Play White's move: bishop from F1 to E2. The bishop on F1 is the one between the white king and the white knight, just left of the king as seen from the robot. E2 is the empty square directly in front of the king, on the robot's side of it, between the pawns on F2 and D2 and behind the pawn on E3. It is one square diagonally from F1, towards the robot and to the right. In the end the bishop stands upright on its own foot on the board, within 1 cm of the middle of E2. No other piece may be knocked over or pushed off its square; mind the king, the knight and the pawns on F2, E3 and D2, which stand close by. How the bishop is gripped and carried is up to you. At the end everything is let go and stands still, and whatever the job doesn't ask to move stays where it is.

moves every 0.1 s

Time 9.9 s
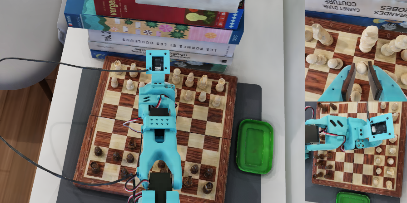C566 R509692344501571571600500498011

R500503499
R500502499499500500490
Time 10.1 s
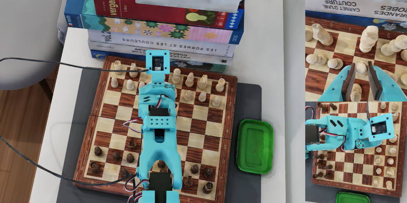C566 R509692344501571571600500498011

hold
R500501500499500500514
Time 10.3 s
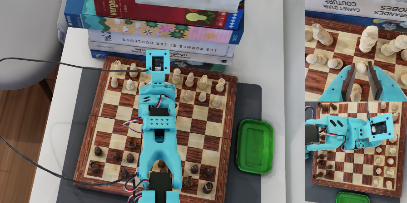C566 R509692344501571571600500498012

R500501499499500500508
R500497501501500500505
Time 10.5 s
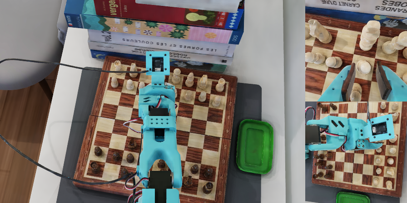C566 R509693344501572569600500498019

R499489503504500500500
R499483500
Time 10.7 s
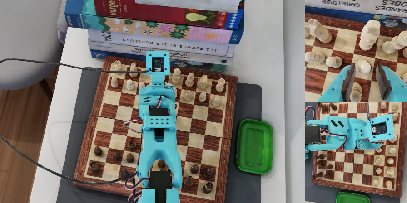C566 R509693343501573569600500498019

R499478498
R499472494
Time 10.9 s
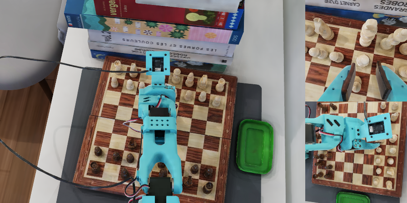C566 R509690342501574567600500498019

R498466491504499500500
R497468491504499500500
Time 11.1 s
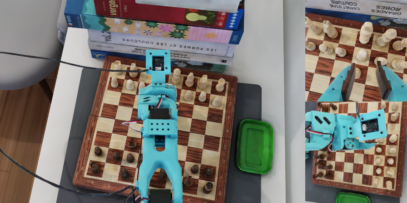C566 R509685339502574567600499498019

R497473490504499500500
R498480493504499500500
